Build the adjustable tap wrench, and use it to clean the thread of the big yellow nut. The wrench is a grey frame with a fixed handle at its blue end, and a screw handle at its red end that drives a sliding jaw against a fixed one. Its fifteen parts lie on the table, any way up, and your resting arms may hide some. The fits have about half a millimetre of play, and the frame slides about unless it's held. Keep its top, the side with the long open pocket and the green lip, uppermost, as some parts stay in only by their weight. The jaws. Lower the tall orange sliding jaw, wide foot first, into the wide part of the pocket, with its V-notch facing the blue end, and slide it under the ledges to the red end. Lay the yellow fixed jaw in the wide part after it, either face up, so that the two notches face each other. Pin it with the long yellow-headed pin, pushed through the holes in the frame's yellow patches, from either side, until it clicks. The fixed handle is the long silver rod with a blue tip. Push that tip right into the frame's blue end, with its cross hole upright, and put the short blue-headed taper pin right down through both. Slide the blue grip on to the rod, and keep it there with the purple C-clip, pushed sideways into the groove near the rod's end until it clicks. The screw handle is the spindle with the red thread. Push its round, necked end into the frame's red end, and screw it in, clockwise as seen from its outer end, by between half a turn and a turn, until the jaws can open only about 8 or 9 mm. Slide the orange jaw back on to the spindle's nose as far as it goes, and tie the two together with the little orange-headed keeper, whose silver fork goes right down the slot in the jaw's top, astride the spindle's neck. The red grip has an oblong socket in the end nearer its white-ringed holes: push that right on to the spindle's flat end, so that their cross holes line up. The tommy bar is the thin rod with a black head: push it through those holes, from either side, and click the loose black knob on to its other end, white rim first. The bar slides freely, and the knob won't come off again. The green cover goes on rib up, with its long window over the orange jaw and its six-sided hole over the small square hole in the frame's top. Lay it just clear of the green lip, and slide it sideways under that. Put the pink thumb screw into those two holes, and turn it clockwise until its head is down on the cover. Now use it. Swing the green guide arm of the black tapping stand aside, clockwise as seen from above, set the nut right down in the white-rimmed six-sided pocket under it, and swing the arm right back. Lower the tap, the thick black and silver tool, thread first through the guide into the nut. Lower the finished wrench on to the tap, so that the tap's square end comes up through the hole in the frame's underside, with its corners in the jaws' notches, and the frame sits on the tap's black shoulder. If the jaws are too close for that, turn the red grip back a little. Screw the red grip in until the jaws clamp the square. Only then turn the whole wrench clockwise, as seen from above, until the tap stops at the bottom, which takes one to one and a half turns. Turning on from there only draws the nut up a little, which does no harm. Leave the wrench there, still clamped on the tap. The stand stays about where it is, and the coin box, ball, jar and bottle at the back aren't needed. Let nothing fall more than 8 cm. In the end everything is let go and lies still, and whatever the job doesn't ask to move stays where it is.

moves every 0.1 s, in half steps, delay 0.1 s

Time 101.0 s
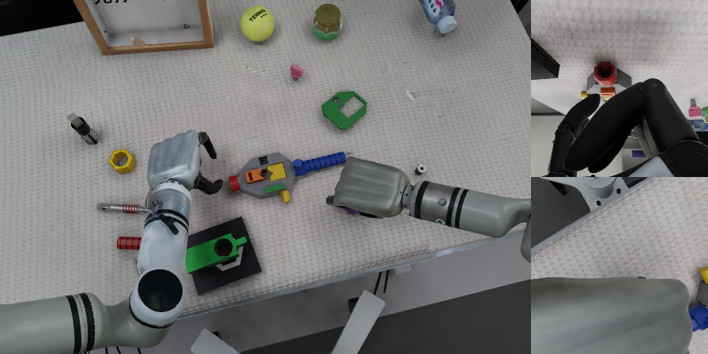C571 R540690298493597477404500529022e606588284 L480678312569571515479500598040e428601241

R501510502500500500514
R502504500500500500509
hold
hold
hold
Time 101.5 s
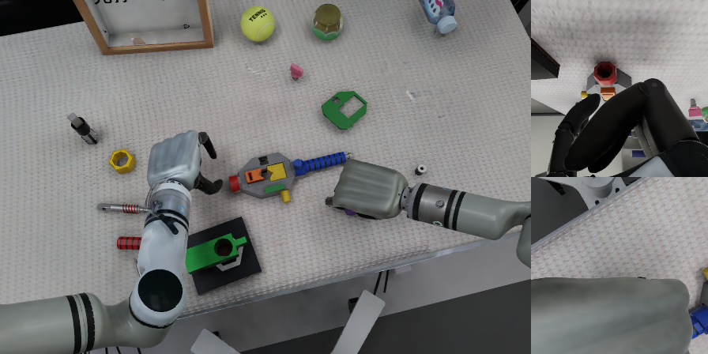C571 R540691298492597477404499529023e606590283 L480678312569571515479500598040e428601241

hold
R502498500500500498517
R502496500500500498517
R500474500500500500509
R500456500500500500505
R499454504506500499500
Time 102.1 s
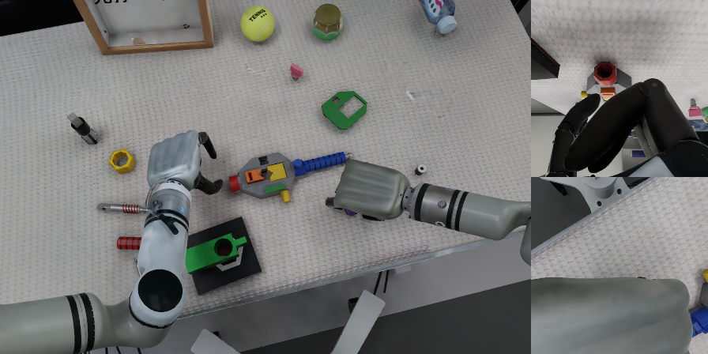C571 R540688298493597477404500529035e607588284 L480678312569571515479500598040e428601241

R499460506513500497500
R498476501520502495500
R497490503526502494500
R497498495513502499500
R497498497
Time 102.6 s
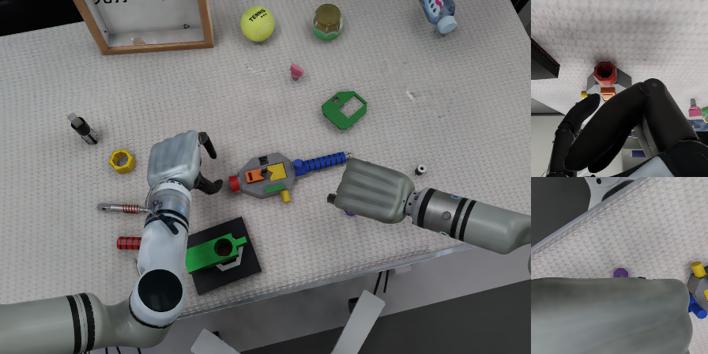C571 R540682298498600493404500528035e609585283 L480678312569571515479500598041e428601241

hold
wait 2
R500498502516502496500
R500496502531502491500
R496500491531504491500
R497502495533502492500
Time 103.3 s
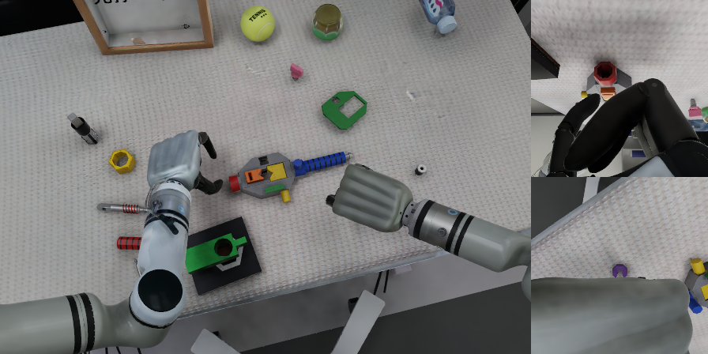C571 R540682299503599510404500528035e609591282 L480678312569571515479500598041e428601241

R498502493531502491500
R499502496533502492500
R499502496533502492500
R499502496533502492500
R499502496533502492500
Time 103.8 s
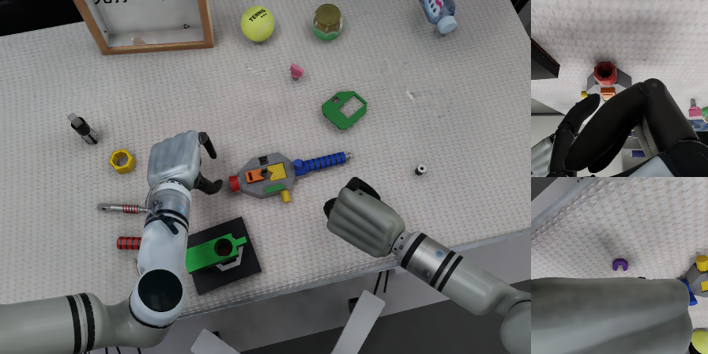C571 R540682298513590542404500528035e607607276 L480678312569571515479500598041e428601241

R499502496535500490500
R497502495535500490500
R497502495535500492500
R499520498519500497500
R498540500506500499500
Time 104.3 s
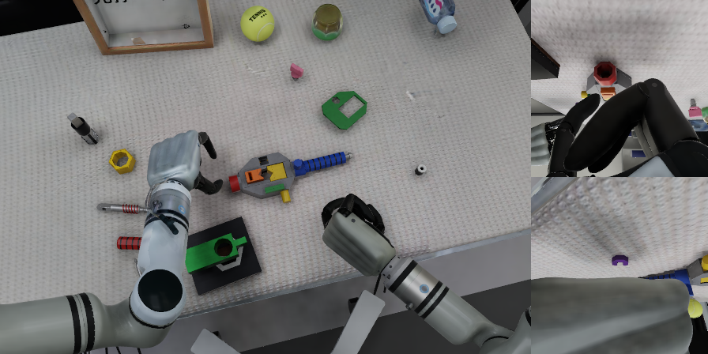C571 R540683298520571567404500528035e603621267 L480678312569571515479500598041e428601241

R500542500
R497538497
R498520500500498500485
R500508502500498500485e511502490
R501502502500500500470e514500493
